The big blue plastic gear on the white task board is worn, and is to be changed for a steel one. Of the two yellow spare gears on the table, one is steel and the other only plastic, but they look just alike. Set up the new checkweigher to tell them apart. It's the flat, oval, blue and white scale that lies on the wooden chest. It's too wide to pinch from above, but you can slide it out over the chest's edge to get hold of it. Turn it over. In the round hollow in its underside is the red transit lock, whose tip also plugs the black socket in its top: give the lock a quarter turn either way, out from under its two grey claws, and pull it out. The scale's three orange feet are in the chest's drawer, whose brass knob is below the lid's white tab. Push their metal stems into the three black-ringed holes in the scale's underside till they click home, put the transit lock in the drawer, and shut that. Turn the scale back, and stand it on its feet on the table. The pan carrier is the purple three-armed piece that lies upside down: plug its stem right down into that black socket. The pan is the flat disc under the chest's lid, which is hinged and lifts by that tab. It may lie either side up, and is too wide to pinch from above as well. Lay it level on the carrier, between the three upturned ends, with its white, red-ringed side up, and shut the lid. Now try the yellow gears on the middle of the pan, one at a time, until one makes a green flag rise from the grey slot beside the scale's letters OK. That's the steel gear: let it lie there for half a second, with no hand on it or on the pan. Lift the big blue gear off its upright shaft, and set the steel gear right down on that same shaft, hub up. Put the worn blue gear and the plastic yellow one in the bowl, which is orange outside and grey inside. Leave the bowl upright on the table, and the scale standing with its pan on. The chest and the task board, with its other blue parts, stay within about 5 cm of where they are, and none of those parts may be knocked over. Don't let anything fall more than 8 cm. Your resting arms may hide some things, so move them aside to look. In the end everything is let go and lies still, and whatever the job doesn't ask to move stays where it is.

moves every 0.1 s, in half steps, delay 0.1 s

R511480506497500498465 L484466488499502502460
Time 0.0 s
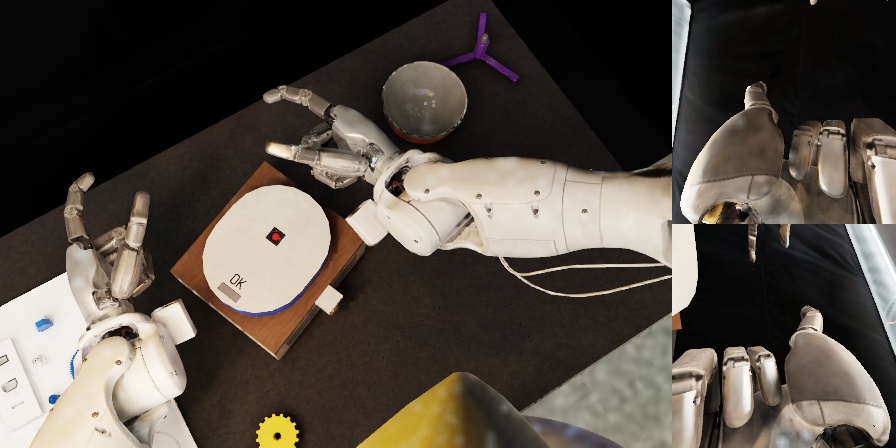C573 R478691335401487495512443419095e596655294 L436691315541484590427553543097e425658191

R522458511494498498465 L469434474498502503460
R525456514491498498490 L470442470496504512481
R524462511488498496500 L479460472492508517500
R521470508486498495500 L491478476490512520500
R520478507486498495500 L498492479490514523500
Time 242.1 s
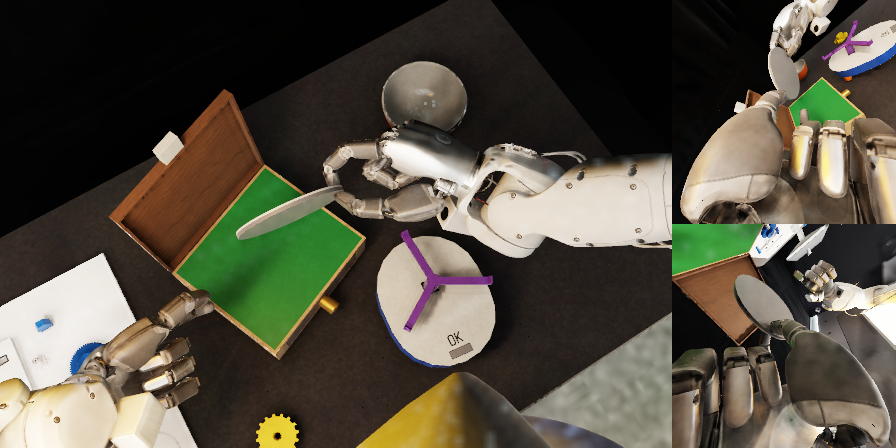C573 R497684313410534471537520409005e613634293 L462684280579509560495600492034e417611181

R497486490535494507497e505516496 L494492488490484470500e500500487
R496486489535494507497e508518493 L493492490490484470500
R499488492534496508497 L494494488491482468500
R498486489536494509497 L502492497492484471500
R497486490536494509497 L508492506491486476500
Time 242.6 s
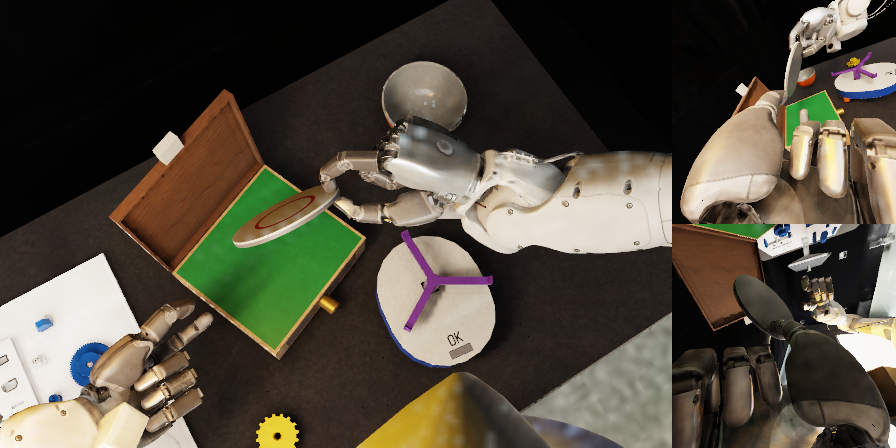C573 R496681310409536478539552424005e612637293 L461682277569493572526595485034e417613177

R498490493525496507497e506518495 L513494512495492486500
R498494496515498504497e513524490 L514496515499498494500e503488525
R502500497512498501497 L514498515498498496500e505486526
R501496496512498501497 L512496514
R500496497509498502497 L510496513500498497500
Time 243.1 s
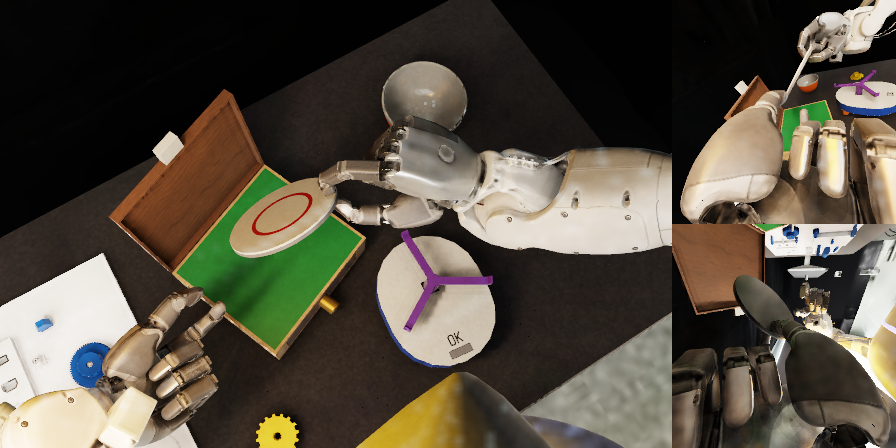C573 R496679308408536482539567437005e613640292 L464681281564489576536592483034e417612180

R500496497508498503497e509520492 L509498512
R500496497508498503497e511526488 L507498510
L507498508498498499500
R498498496512498501497 L504500505
R498494493520496503497
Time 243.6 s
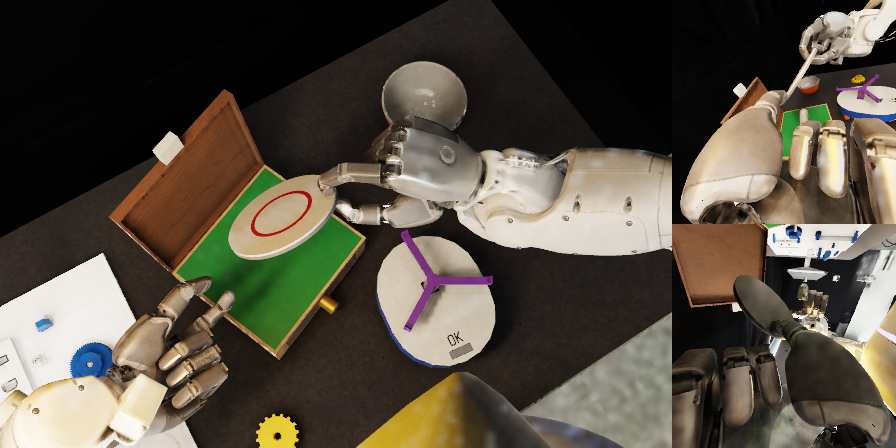C573 R496678308408535483538572443005e614643291 L466680283563488577538591483034e417612183

R499492494519498504497e506520492
R498492496515498504497e508526489 Le504488508
R501498496513498502497 Le504488508
R501496496515498504497
R500494497515498504497
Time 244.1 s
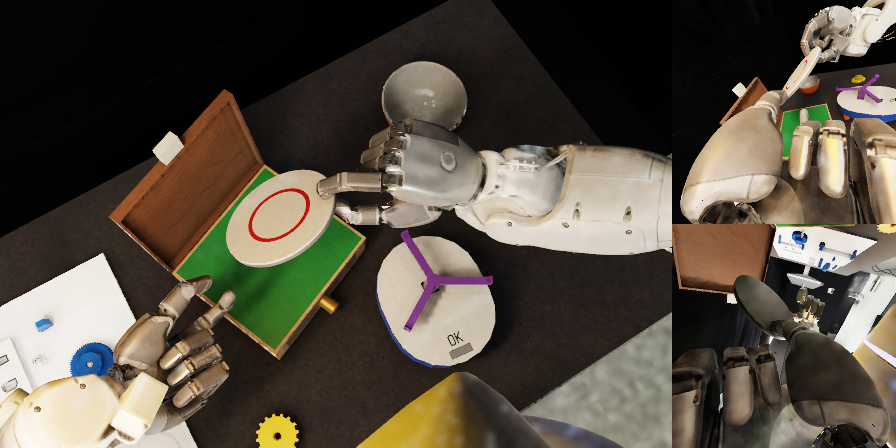C573 R496676307407534486537582456005e615646290 L466680283562489577538591483034e418611184

R498494496513496502497e503520492
R498496496512498504497e504522491
R500502497509500502497
R500496497509498502497
R499494494512496504497
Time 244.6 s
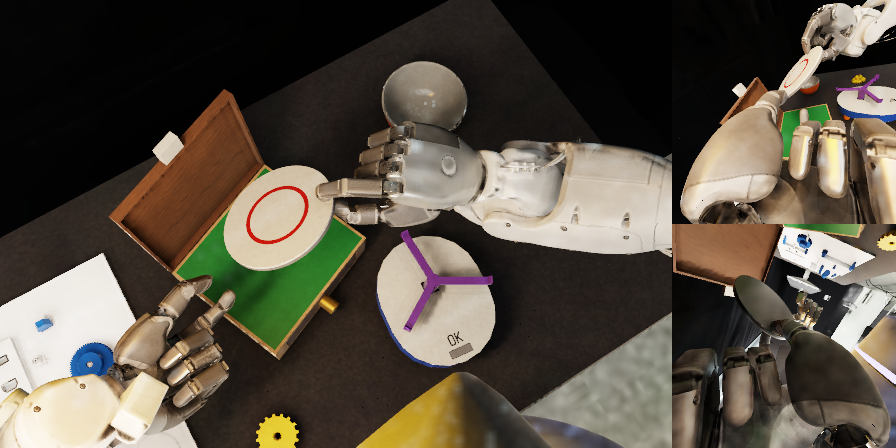C573 R495675306406533489535587466005e615648289 L466680283562489577538591483034e418611184

R499494494515498504497e503522490
R499498494513498502497 Le504490508
R498498496513498502497 Le504488508
R500496497509498502497
hold
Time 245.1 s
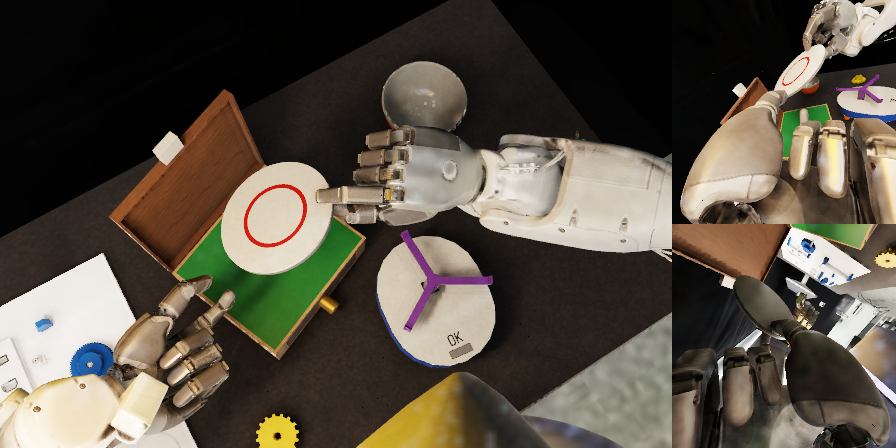C573 R495673305406532491534592478005e616651287 L466680283562488577538591483034e418609185

Re502512494
Re502514494
R500504497
hold
hold
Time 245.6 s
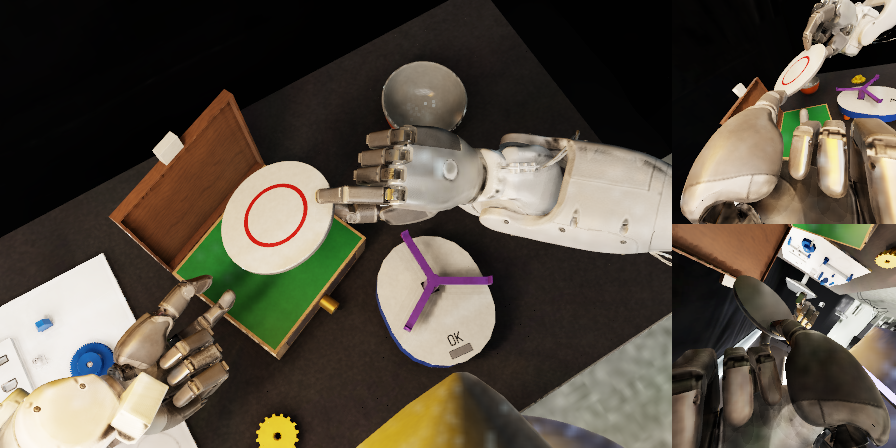C573 R495673305406532491533592478005e616653287 L466680283562488577538591483034e418609185

hold
L505498506503500500500
L512498514
L514498515
L510498513502500501500
L509500512
L510500510502498501500
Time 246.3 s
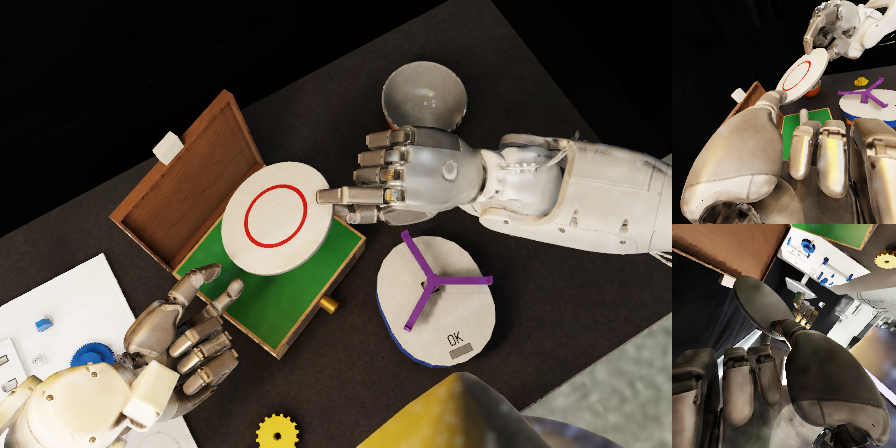C573 R495673305406532490534592478005e616653287 L469679287562487577538591485034e419609188

L510500510
L507500508
L505500506502500501500
L505500506
L505500506
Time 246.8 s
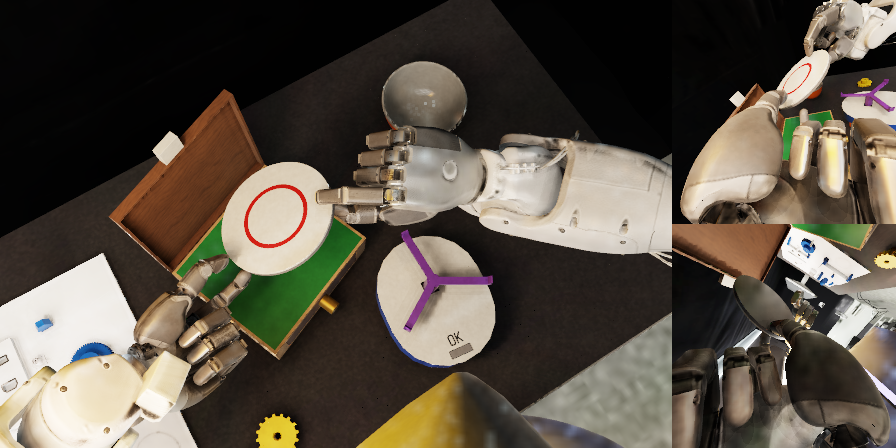C573 R495673305406532490534592478005e616653287 L471679289562486578537592487034e419609191

L505500506
L505500506
L504500505
L504500505
L504500505
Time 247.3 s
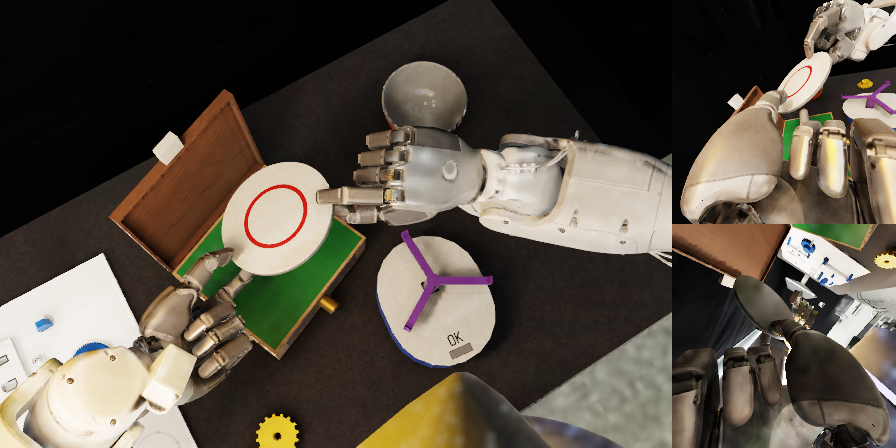C573 R495673305406532490534592478005e616653287 L472679291562486577537592487034e420609193

L504502505
L504502505
L504500505
L504500505501500498500
L499502504501500498465
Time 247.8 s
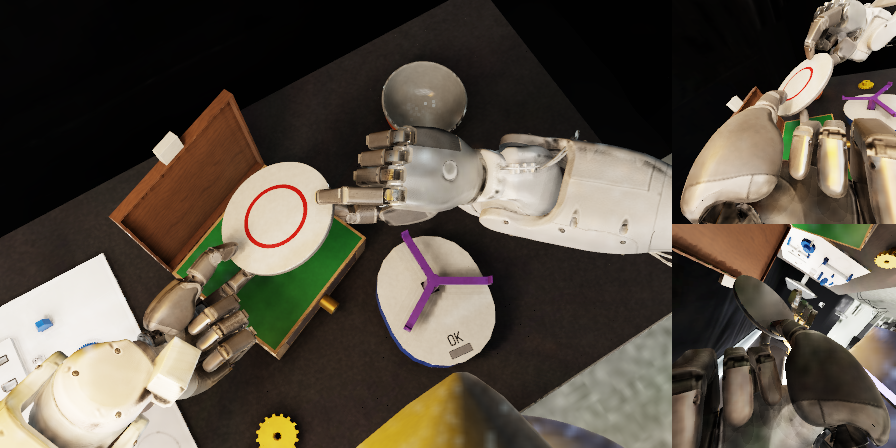C573 R495673305406532490534592478005e616653287 L473679292562486577537592487034e420609194

L498504503500500500465
hold
hold
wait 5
R500500500500500500532
R500500500500500500532
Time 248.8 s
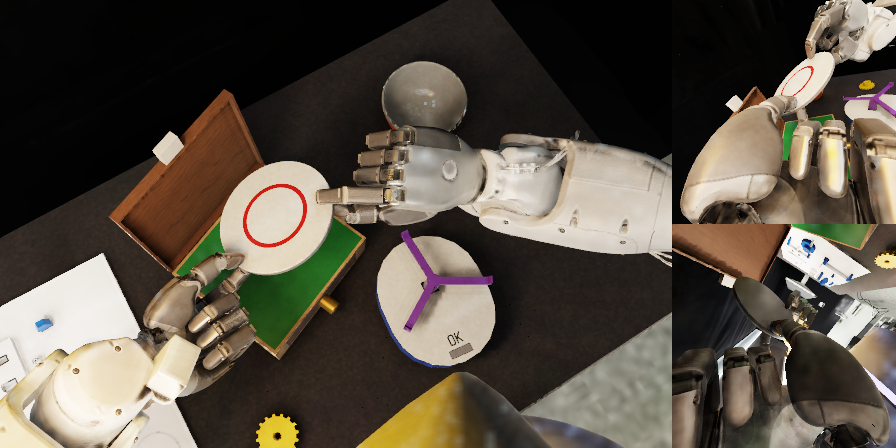C573 R495673305406532490534592478009e616653287 L473679293562486577538592487004e420610195

R500498500500500500519
hold
hold
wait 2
R509498502
R516496502
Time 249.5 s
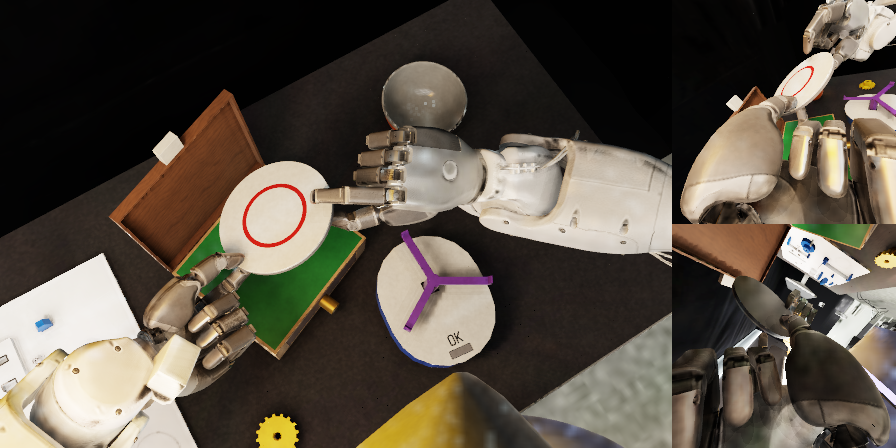C573 R495673305406532490534592478033e616653286 L473679293562486577537592487004e420610195

R518494503
R516494502
R514494501e512512487
R512494501e512516484
R510502500
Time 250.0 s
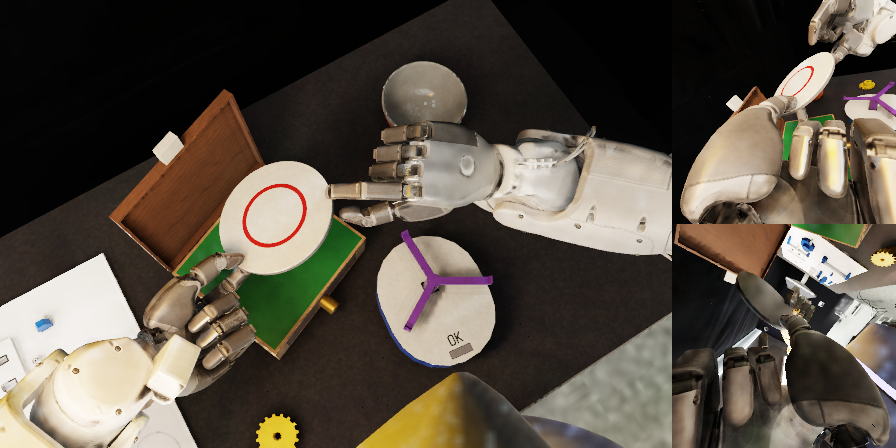C573 R499671305406532490533592479033e620652284 L473679293562486577537592487004e420610195

R509498502500500500511
R509496502500500500511
R509496502499500502506
R509496502
R507498500e507510490
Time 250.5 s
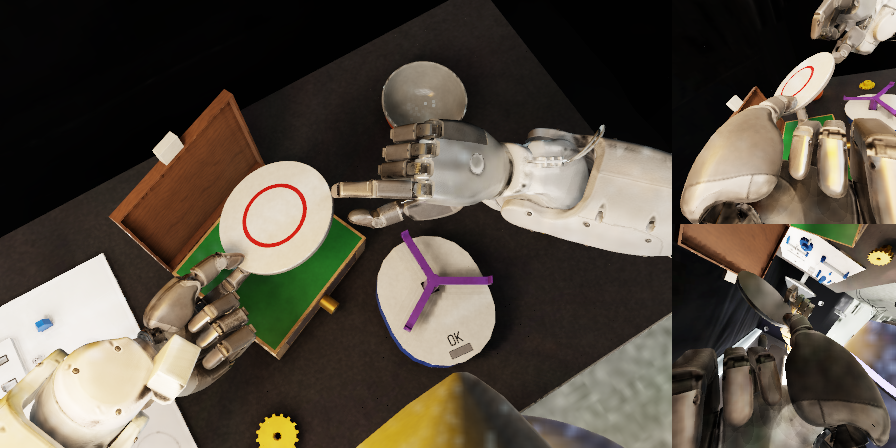C573 R502671306406532490533592478042e621652283 L473679293562486577537592487004e420610195

R507498500e507514488
R507502498
R507500500
R506498502
R507498500
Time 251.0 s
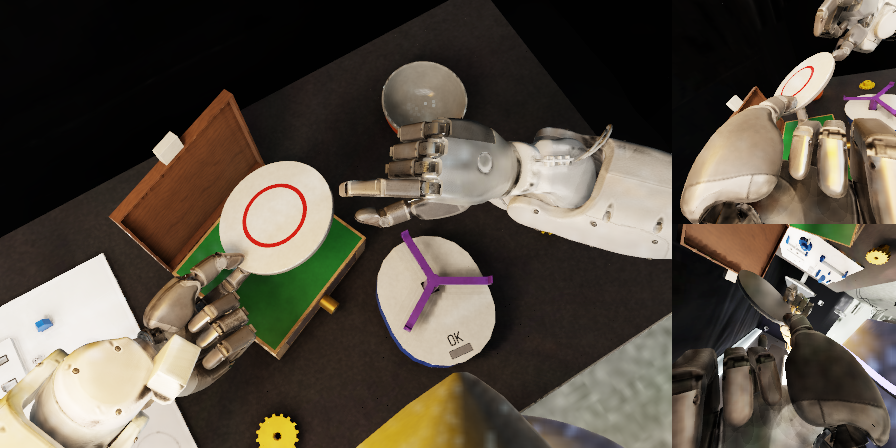C573 R504670306406532490533592478042e623653281 L473679293562486577537592487004e420610195

R507498500
R507498500
R507496500e506510489
R506496502e506512489
hold
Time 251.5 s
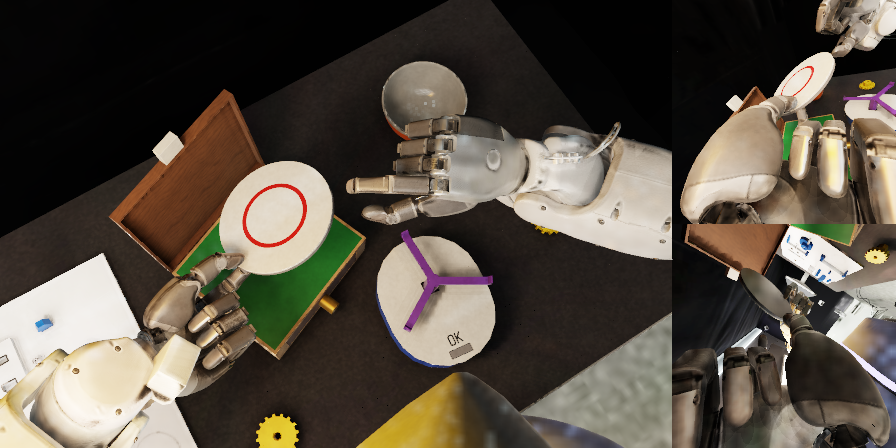C573 R505669306406532490533592478042e624653280 L473679293562486577537592487004e420610195

hold
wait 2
R509508502499502494500
R519514504499504492500
R524516505497504490500
R524516505498504489500
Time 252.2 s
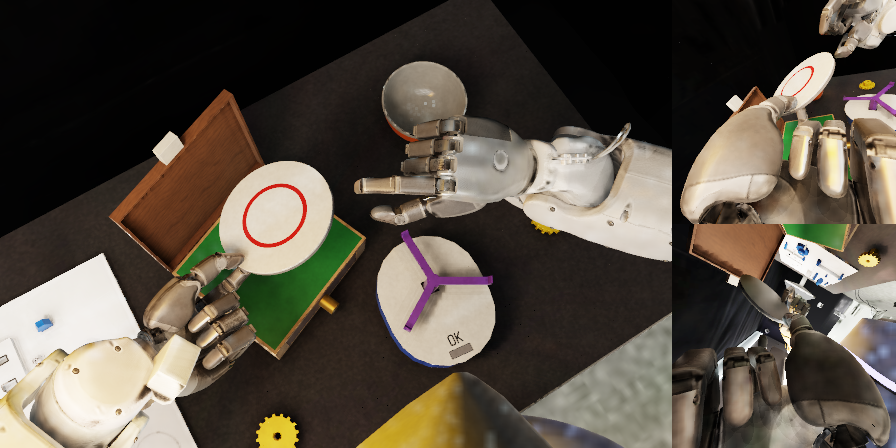C573 R508671307407536492537590477042e627652279 L473679293562486577537592487004e420610195

R524516505498504489500
R524516505497504490500
R516510505496502492500
R516512505497502490500
R521514506497504490500
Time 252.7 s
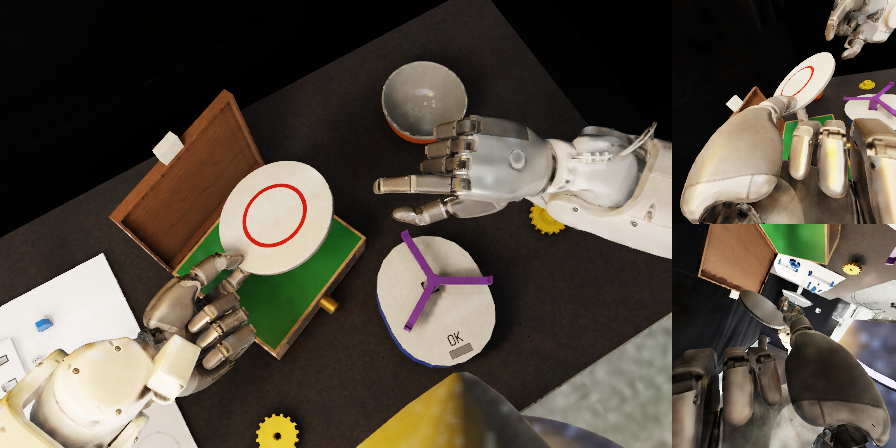C573 R514675308410544493544586473042e630647277 L473679293562486577537592487004e420610195

R524516505497504490500
R524514505498504489500
R524514505498504489500
R522516507497504490500
R516512505498502493500
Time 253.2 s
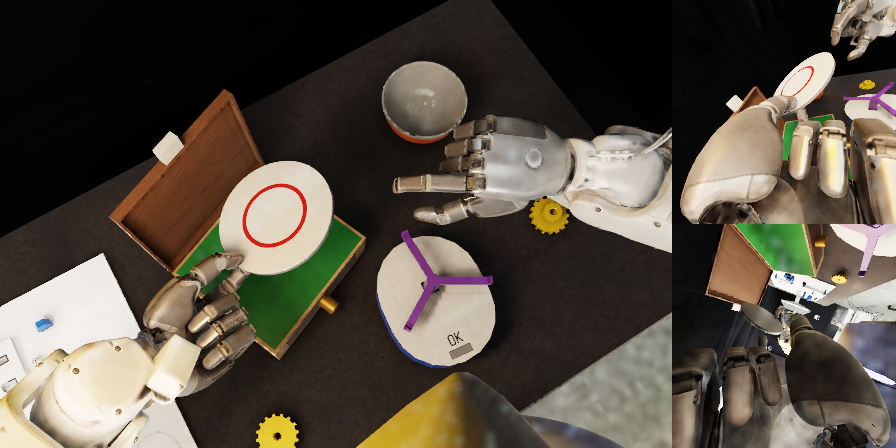C573 R520679309415552495551581470042e634643275 L473679293562486577537592487004e420610195

R518512503499502492500
R521514506498504489500
R522516507498504489500
R524516505497504490500
R524516505497504490500
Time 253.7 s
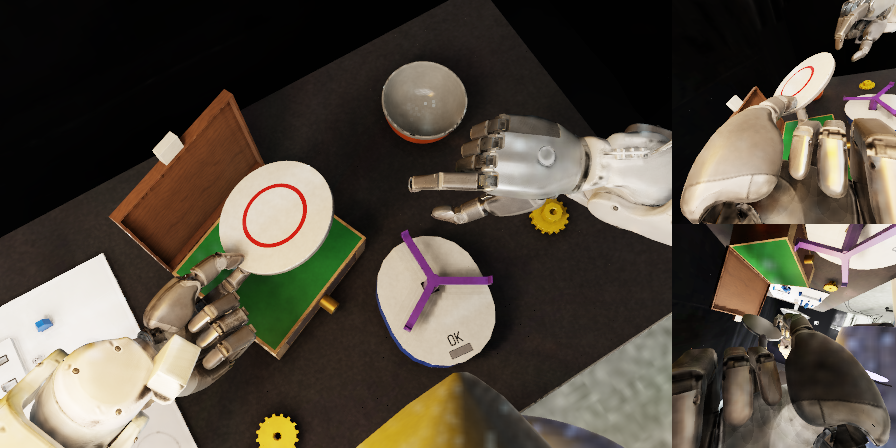C573 R525683311420559497557575467042e636639273 L473679293562486577537592487004e420610195

R524516505497504488500
R518512503497504490500
R516510505498504493500
R521514506497502490500
R524516505497504490500
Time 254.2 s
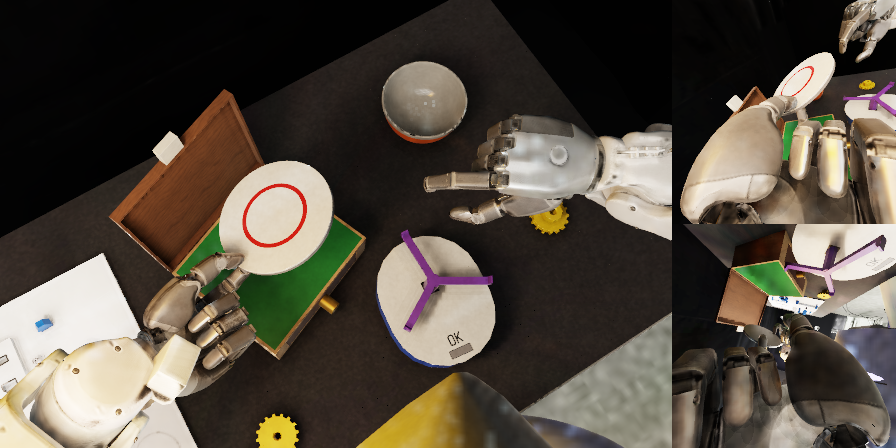C573 R531686312425566498562569463042e638635271 L473679293562486577537592487004e420610195

R524514505497504490500
R522516504498504489500
R521516506498504489500
R516512505499502492500
R519510504499502492500
